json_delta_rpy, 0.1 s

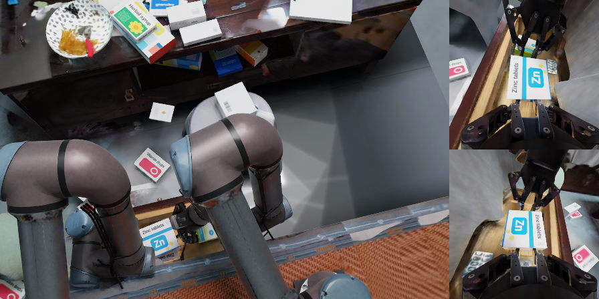R 315 101 201, -5 51 -86, 99 16 4, 33. L 297 228 205, -17 -34 -93, -96 -16 23, 32. Camera 67 2 1695, 31 -8 -95, -24 -97 0

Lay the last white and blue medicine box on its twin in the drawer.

{"right": {"position": {"x": -0.4, "y": 0.8, "z": -1.7}}, "left": {"position": {"x": 0.1, "y": 0.4, "z": -1.6}, "grip": 0.36}}
